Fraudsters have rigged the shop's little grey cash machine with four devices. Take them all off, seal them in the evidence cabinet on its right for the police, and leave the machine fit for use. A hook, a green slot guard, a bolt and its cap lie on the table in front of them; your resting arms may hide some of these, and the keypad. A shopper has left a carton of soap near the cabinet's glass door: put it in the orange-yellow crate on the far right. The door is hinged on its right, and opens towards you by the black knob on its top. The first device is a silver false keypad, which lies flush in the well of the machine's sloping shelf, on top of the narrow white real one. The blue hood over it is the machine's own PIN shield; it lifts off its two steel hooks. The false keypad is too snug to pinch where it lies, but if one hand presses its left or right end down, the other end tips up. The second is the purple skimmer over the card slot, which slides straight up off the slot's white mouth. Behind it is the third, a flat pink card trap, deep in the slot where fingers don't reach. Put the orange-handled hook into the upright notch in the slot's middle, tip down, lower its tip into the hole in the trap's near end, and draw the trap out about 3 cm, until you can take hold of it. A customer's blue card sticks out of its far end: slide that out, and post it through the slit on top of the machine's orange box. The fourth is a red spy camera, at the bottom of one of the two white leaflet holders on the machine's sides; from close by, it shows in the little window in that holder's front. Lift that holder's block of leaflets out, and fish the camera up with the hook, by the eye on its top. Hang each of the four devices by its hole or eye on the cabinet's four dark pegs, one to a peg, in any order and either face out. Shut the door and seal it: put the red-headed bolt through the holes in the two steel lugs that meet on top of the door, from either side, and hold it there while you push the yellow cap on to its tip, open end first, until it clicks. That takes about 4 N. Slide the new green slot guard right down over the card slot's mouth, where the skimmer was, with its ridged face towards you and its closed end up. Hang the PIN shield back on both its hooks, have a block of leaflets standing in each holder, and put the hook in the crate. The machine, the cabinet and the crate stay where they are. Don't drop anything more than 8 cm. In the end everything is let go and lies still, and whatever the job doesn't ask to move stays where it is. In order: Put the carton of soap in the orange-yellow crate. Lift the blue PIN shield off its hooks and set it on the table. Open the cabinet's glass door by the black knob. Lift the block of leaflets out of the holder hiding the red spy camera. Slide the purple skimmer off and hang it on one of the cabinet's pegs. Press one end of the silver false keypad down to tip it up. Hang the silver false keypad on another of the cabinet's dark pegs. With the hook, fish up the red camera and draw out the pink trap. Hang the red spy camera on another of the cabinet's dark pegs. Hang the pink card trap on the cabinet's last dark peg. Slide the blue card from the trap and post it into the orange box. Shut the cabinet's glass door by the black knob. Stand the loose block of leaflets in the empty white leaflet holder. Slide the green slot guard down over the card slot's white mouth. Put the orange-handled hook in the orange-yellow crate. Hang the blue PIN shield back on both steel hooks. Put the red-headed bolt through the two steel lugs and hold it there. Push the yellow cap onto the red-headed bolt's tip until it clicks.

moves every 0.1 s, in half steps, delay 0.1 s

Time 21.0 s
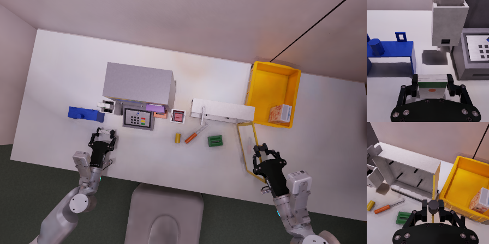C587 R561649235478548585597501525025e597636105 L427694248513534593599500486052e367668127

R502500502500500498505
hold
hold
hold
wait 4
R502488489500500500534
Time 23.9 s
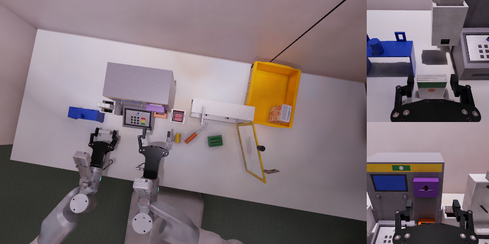C587 R483654248513500599599500487068e541667140 L427694248513534593599500486060e367668127

R491502526
R499500513
R501498504
hold
hold
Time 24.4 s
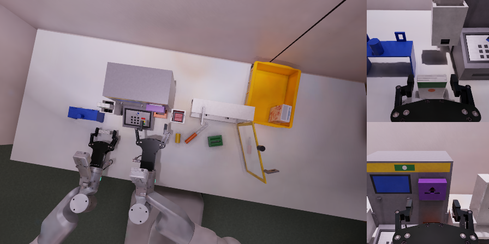C587 R480656253514501599599500486068e537666142 L427694248513534593599500486060e367668127

R505498513
R505498523
R507498531
R505498534
R507498523
R506498519
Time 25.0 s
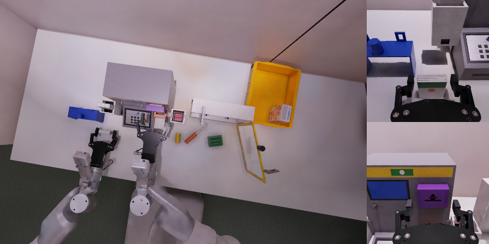C587 R481656259514501599599500486068e535664144 L427694248513534593599500486060e367668127

R504500520
R504498518
R503498516
R502498512
R502500512
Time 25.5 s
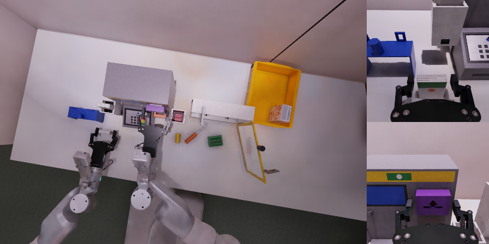C587 R482655263514500599599500486068e534662146 L427694248513534593599500486060e367668127

R502500512e504486511
R504498511e506484511
R506496507
R505500503
R504502499
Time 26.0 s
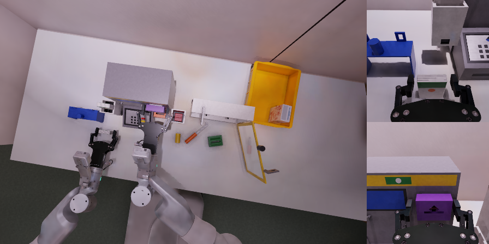C587 R482655265513500599599501487068e534660148 L427694248513534593599500486060e367668127

hold
hold
R504504499
R502502500
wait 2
R500500500502500500476
R500500500502498500476
R502502502500500500484
R500502500500500500490
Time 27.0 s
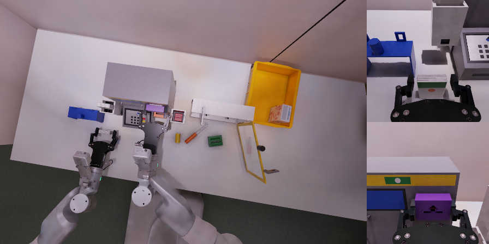C587 R482655265513500599599501487055e534660148 L427694248513534593599500486060e367668127

R500502500500500500490
R500502500500500500490
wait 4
R500488500
R500474500
R500452500
R502436502
R502434500
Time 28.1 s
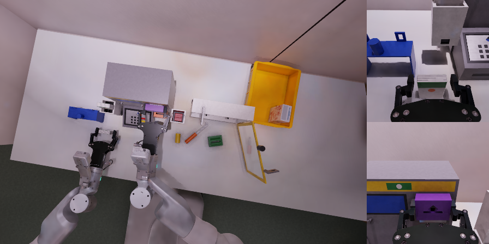C587 R482651265513501599599500487055e535659148 L427694248513534593599500486060e367668127

R502438498
R495454468
R491468438
R515498423
R543516420
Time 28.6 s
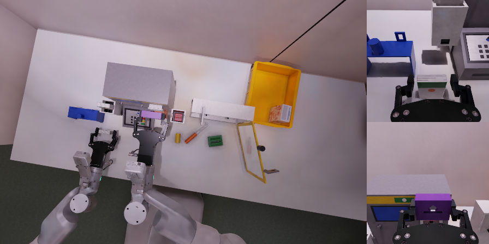C587 R482641257514500599599501486055e539659148 L427694248513534593599500486060e367668127

R581534446
R598538469
R612540479502502500490e574532432
R610536479e566530425
R612542481
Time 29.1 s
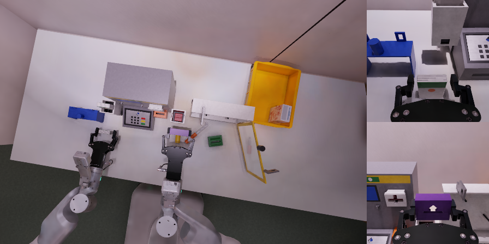C587 R504650246513499599599501487055e557665134 L427694248513534593599500486060e367668127

R615532484500504500490
R615518492
R612508499
R599500504
R580498504
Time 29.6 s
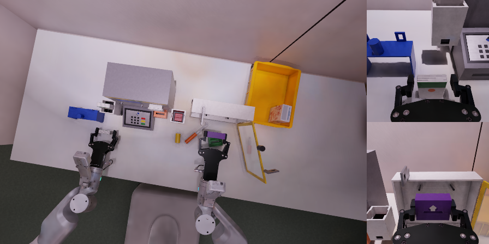C587 R531657244515500599599501485055e574664120 L427694248513534593599500486060e367668127

R551496502e519494476
R535494501e509500484
R515496501
R506494501
R500492500
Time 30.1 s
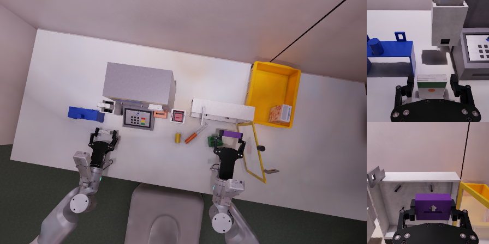C587 R542658245515500599599501485055e578663115 L427694248513534593599500486060e367668127

R498492500
R498492500
R498492500
R498492500
R500496500
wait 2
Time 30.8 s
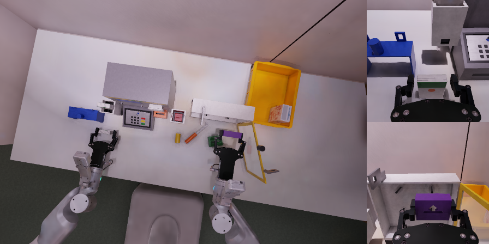C587 R542657245515500599599501485055e578663115 L427694248513534593599500486060e367668127

hold
R503502514
R504504528
R505506542498500500490
R504508548
R505508544498500498490
R502508538
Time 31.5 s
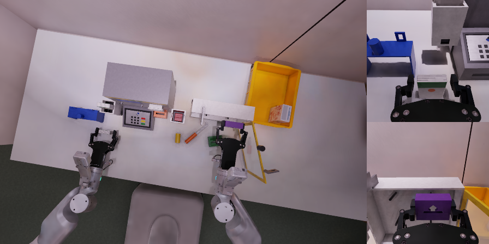C587 R543658253515500599599500485055e576662120 L427694248513534593599500486060e367668127

R502506528
R498506521
R500506518
R497506517
R500506520
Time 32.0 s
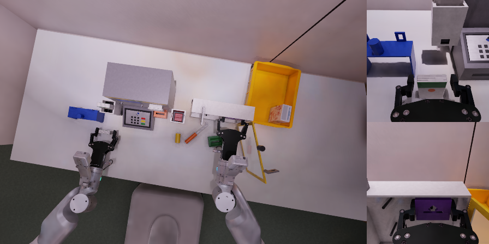C587 R544659260515501599599500485055e573662124 L427694248513534593599500486060e367668127

R501508524
R500510518
R499510513
R495508507
R495504503
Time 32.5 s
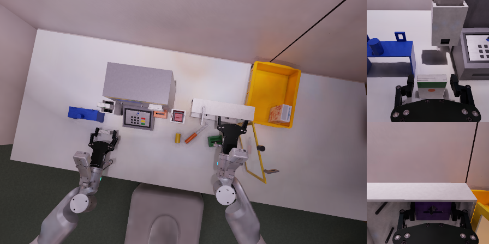C587 R545661264515501599599500485055e571662127 L427694248513534593599500486060e367668127

R496502501
R496502501
R496504501
R496502501
R498500498
R500500498
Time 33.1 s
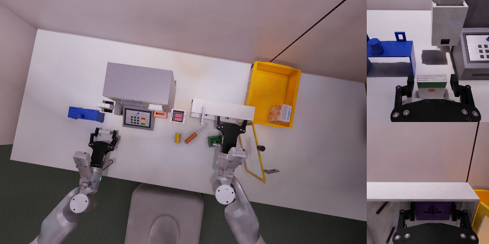C587 R545661264515501599599500485055e571662127 L427694248513534593599500486060e367668127

hold
hold
hold
R502502500500502500514
R502502500500502500505
hold
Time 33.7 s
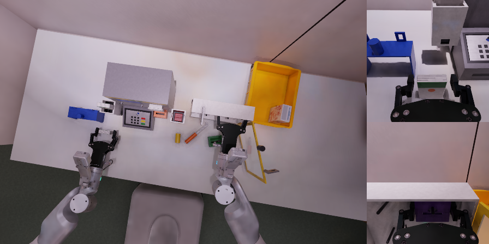C587 R545661264515501599599500485059e571662127 L427694248513534593599500486060e367668127

hold
hold
hold
hold
hold
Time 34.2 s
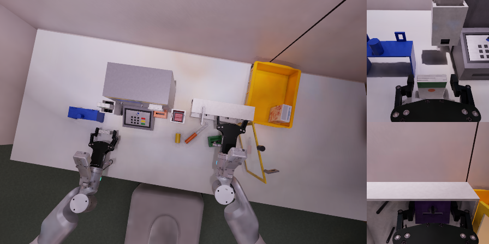C587 R545661264515501599599500485060e570662127 L427694248513534593599500486060e367668127

hold
R499500494
R498500490
R495498468
R496498450
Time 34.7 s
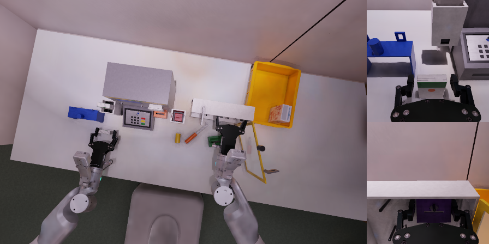C587 R544661262516501599599500484060e571663126 L427694248513534593599500486060e367668127

R492500430
R489500418
R491502426
R494502440
R496500460
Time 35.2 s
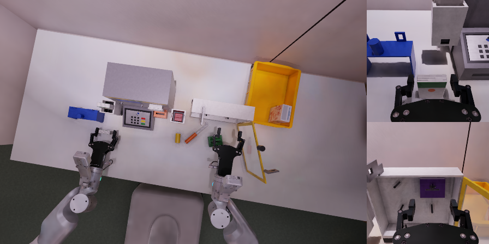C587 R541661247516501599599500484060e577663116 L427694248513534593599500486060e367668127

R497498476
R502498489
R503498495
R504498499
R502496500
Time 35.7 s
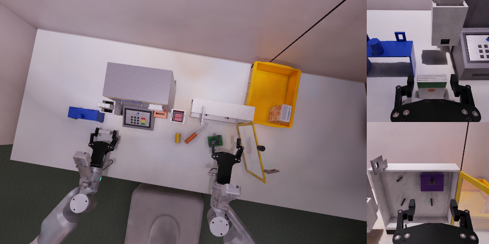C587 R540662241515501599599500485060e579663112 L427694248513534593599500486060e367668127

R502496500
R502496500
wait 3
R488502500497498505460 L498492488
R474506503494498509460 L496484478
R442510504490496519460 L492460463
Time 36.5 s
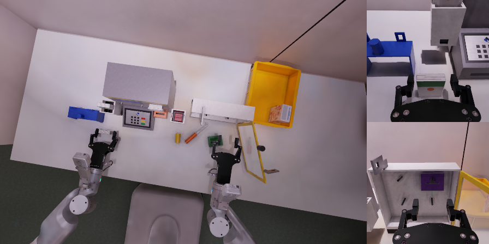C587 R540662241515503599599502485039e578664113 L427693247513534593599500486060e366667126

R415512505485494528470 L490440453
R397514507483492534482 L503424473496512511500
R391514508481492537500 L513422495494522522500
R389514509481494535500 L521442514495534534500
R389514509481494535500e415532534 L530478518489544543500
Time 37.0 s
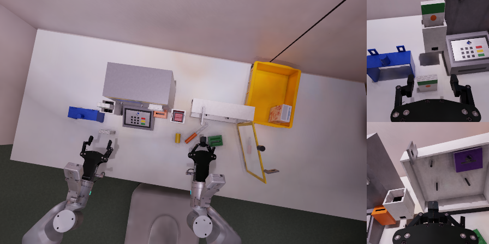C587 R518667242507522597596525487000e566670120 L429679240520541589596510474060e359659127

R387516509481492537500e412530530 L529496521487546546500
R389520507479494537500 L527492523489546545500
R391522506479494537500 L527494521487546546500
R387516507481492537500 L529492523489546545500
R392520512481494535500 L532490524489546545500
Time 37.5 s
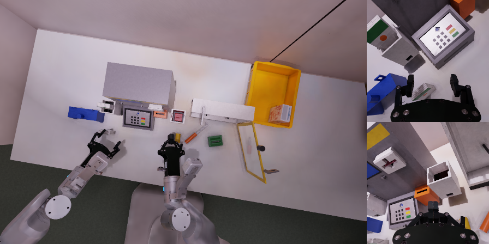C587 R493672244493538592585550485000e547675128 L438680242534562571568536436060e359648141

R393520516481494535500 L531492522487546546500
R414530536485496526500 L532488524489546545500
R436538554491496516500 L534488526489546545500
R462536555495498507500e487466544 L535490530491544543500
R478530550e501462543 L533492532490542541500
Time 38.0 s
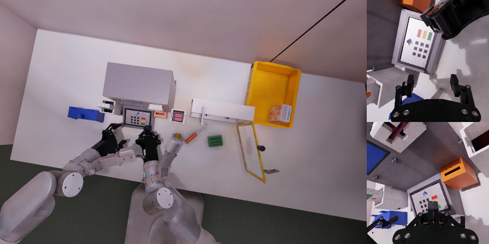C587 R469681252478548585571568480000e530673135 L447682246528585544510543410060e371629163

R492518539 L523498544494526528500
R495512524 L517500560499510513500
R490504510 L507506543
R492500502e515486513 L503506526
R492498500e517486513 L499504513
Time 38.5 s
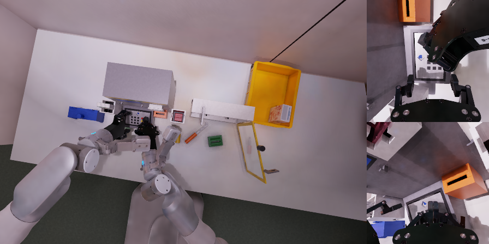C587 R467685259478548585571568479000e530668141 L452682257520591537488539409060e386621173

R502496502 L499504504
hold
hold
L496502501
L496502501
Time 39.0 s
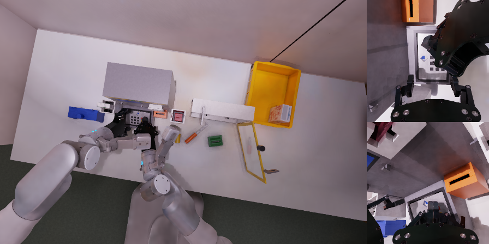C587 R467685259478548585571567480000e532667142 L452682258520591537489539409060e387621174

hold
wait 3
R501506504
R501512506
R501514504
R498512502e510490508
